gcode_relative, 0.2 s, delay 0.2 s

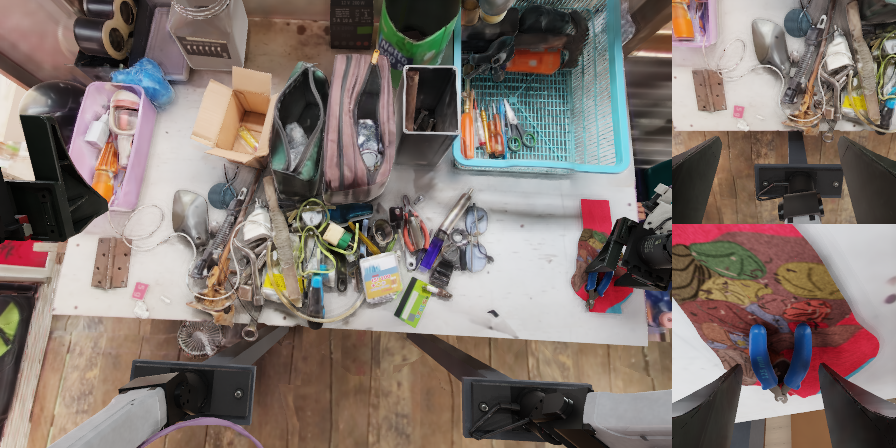R 244 -486 25, -1 1 -100, -40 -92 0, 57. L 270 341 377, 49 0 -87, -1 -100 -1, 87. Camera 197 41 706, 18 2 -98, 5 -100 -2

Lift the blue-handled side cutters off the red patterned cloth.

T1 G91 G1 X0.0 Y0.0 Z0.0 A0.0 B0.0 C0.0 S57.2
